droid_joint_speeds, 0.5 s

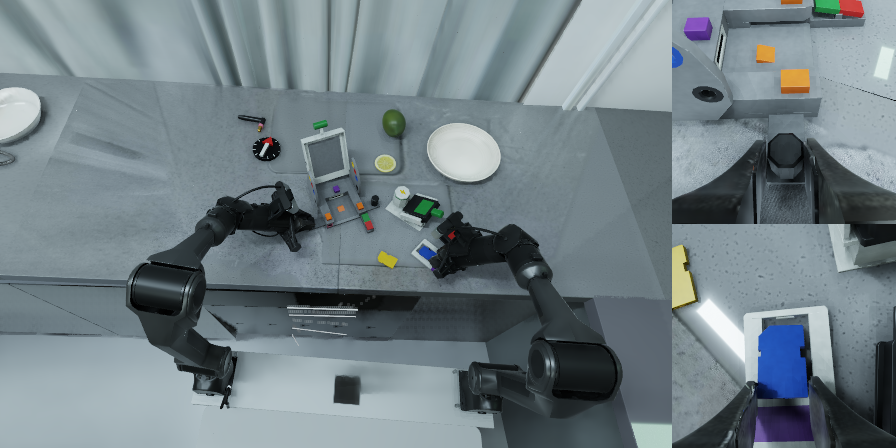R joints 1 79 -45 35 52 -66, 262 -195 23, 22 44 -87, 74 -66 -15, 27. L joints -5 93 -49 -71 46 111, 333 117 29, 33 -69 -64, -91 -42 0, 18. Camera -115 28 873, 47 2 -88, 6 -100 1

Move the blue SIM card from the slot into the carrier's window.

[0.18, -0.11, 0.10, -0.13, -0.28, 0.03, 1.00, 0.00, 0.00, 0.00, 0.00, 0.00, 0.00, 1.00]
